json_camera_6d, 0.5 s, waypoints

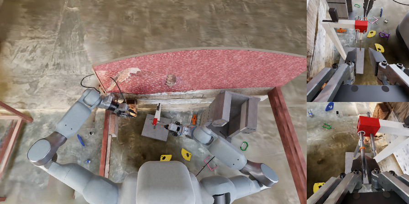R 78 163 1197, -63 -5 77, 25 -96 14, 8. L -119 84 1148, 76 37 54, -16 90 -40, 22. Camera 1549, 0 -40 -91
{"right": {"position": [0.078, 0.163, 1.197], "rotation": [-0.734, -0.280, -0.619, 0.246, -0.959, 0.143], "gripper": 0.008}, "left": {"position": [-0.119, 0.084, 1.148], "rotation": [0.632, -0.213, -0.745, -0.162, 0.904, -0.396], "gripper": 0.022}}

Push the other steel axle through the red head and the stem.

{"right": {"position": [0.064, 0.160, 1.199], "rotation": [-0.733, -0.279, -0.621, 0.245, -0.959, 0.142], "gripper": 0.000}, "left": {"position": [-0.120, 0.084, 1.148], "rotation": [0.631, -0.214, -0.746, -0.161, 0.904, -0.396], "gripper": 0.022}}
